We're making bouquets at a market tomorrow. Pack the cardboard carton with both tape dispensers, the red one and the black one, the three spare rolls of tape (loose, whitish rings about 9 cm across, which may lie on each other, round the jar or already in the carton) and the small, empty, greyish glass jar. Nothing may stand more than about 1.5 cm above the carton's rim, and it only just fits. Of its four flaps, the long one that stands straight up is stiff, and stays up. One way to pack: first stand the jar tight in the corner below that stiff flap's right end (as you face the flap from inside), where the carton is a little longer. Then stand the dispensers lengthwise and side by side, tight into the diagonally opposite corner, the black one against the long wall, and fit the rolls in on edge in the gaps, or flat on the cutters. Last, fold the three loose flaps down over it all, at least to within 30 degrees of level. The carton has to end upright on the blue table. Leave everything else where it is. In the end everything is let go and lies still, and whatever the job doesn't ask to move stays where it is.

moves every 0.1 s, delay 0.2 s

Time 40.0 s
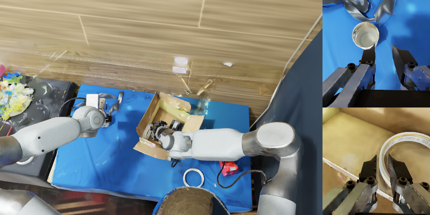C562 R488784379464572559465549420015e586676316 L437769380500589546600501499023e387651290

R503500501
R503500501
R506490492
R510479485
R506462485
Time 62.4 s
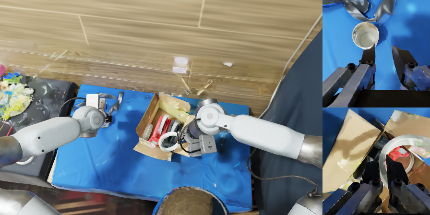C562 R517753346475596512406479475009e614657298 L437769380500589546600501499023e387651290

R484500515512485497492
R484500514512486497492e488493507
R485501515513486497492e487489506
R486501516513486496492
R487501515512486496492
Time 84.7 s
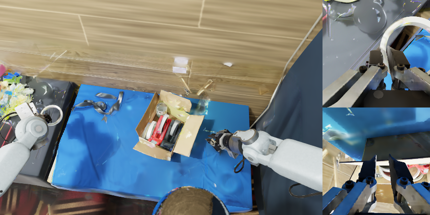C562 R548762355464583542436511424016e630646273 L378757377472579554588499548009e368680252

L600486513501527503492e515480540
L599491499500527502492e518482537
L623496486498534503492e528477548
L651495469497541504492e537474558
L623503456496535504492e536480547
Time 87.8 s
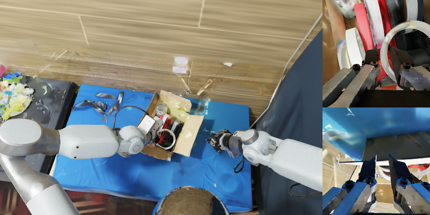C562 R548762355464583542436511424016e630646273 L498777368532583546578505437017e400666310

hold
L496488495
L492476489
L494461489500500499483
L498452491500500499483
L501442497501500499489
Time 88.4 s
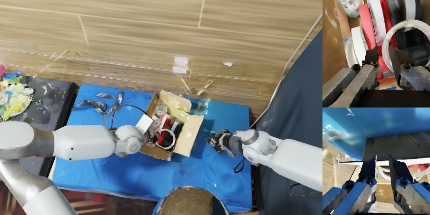C562 R548762355464583542436511424016e630646273 L495771366531583546578506437015e397662306

L501439497e493468479
L501447499e497468482
L500458499
L500480498
L501492500
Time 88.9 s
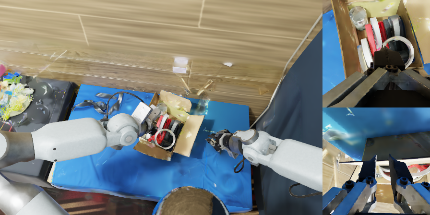C562 R548762355464583542436511424016e630646273 L494743364531583546578505437000e392650296

hold
hold
R495512506500500500485 L496502485497499499500
R490523513500500500485 L492503472494498498500
R490527513500500499491 L490504464492498498500
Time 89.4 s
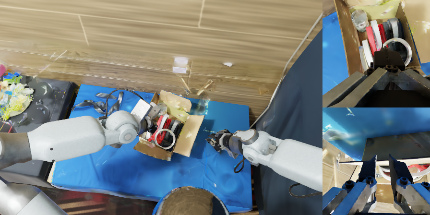C562 R548763355464583543436511424013e629647274 L494741363532583546578505438000e391648294

R492522513 L489504464492497497500e488493479
R492518511 L490504467493497497500e490492479
R487506511 L490505467493497498500
R481496511 L490507465493497498500
R478490511 L490508467493498498500
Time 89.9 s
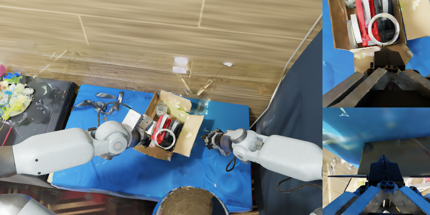C562 R543773361464583542435511424000e623651285 L489743347534587537581493442000e385648285

R480486510 L491516470493498498500e490504485
R481480509 L492523474494498498500e494503489
R482478509 L493524476494498498500
R477479511 L495522480495498498500
R472482513 L496522484496498498500
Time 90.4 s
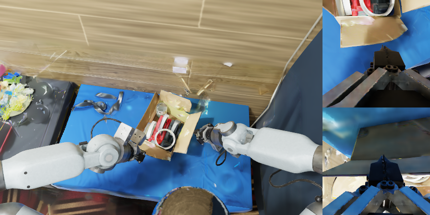C562 R533767364464583542435511424000e618649290 L485751332535589528583484447000e380651277

R477486511 L497516488497499499500e500498500
R476494511 L499507494e504490501
R471501511
R474501508
R480512508
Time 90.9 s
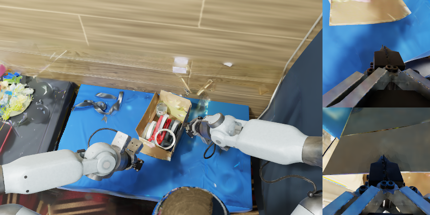C562 R521761369464583543435511425000e611646296 L483758326537590524584479450000e379652276

R481523510 Le505489501
R484520505 Le506487502
R491518504
R493520506
R496507501
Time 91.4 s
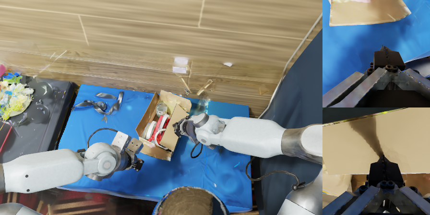C562 R512768372464583543436511424000e602651304 L483758326537590524584480449000e380649277

R501490498 Le506488501
R502480499 Le507486501
R501486498
R501490497
R501491497
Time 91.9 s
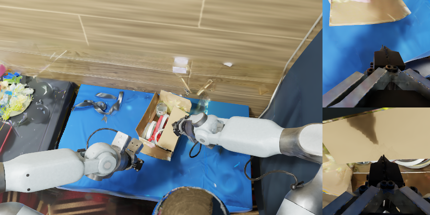C562 R511767372464583543435511425000e601651304 L483758326537590524584480449000e381647277

R500490498 Le506488501
R500491498 Le507487501
R500492498
R500492498
R500492498
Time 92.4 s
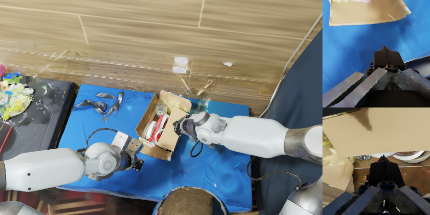C562 R512763371464583543435511424000e603648302 L483758326537590524584480449000e383644278

R500495499
R500498500 Le504492501
Le504493500
hold
hold
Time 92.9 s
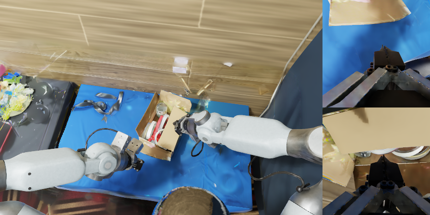C562 R512761371464583543436511424000e604647301 L483758326537590524584479450000e384643278

hold
R503494510 L505513503
R506488521 L510526507
R508483531 L511532507
R508483531 L512530508
R507484530 L512515516
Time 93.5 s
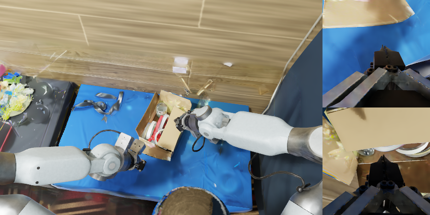C562 R513758375464583542436510424000e603646301 L486764328537590524584479450000e388643285

R508485531 L512501525
R508487532 L512487531
R508490533 L511481529
R508494534 L512478532
R509497533e483500510 L512480534
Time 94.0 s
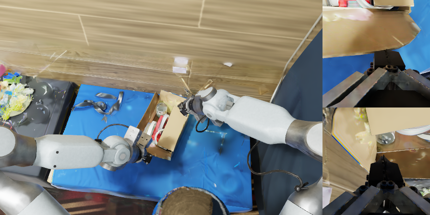C562 R517752389464583542436511424000e601645302 L492767337537590523584479450000e396643297

R509499533e482501510 L511488536
R509500534 L511494537
R505506530 L511506535
R502513525 L511513534
R497518517 L508521526
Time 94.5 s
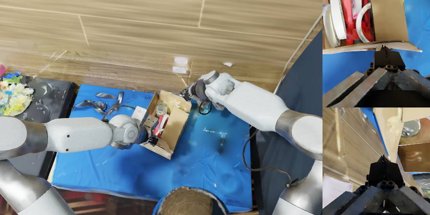C562 R520751404464583542436511424000e594646306 L497762353537590524584479449000e404640302

R495520512 L506524521
R494521509 L504523513
R494522508 L503520509
R492513494 L502511505
R490506480 L500507500
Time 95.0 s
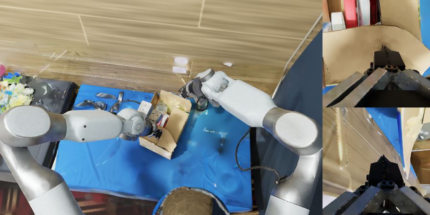C562 R518759411464583543435511424000e589653311 L501771363537590524584479450000e411645310

R500500500 L500500500
R500500500 L500500500
R504500502
R497501495
hold
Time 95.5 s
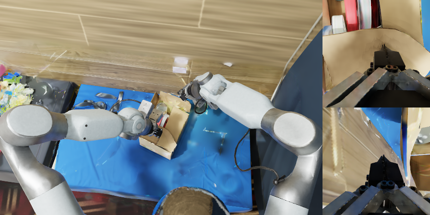C562 R517761409464583543435511424000e589654311 L501772364537590524584479450000e412646311

hold
hold
R492500491 L496487495
R485500481 L492473490
R486500483 L495477493
R489502485 L491482488500500499540
